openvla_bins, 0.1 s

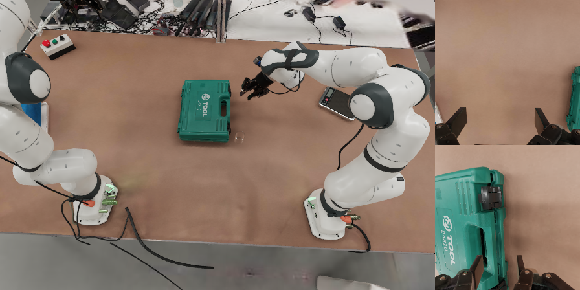R 138 -241 1238, -55 41 73, 83 27 48, 46. L -504 -503 1004, 0 42 91, 100 1 0, 88. Camera 1172, 2 -41 -91

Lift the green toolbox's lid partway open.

122 132 131 127 125 128 132 128 128 128 128 128 128 253
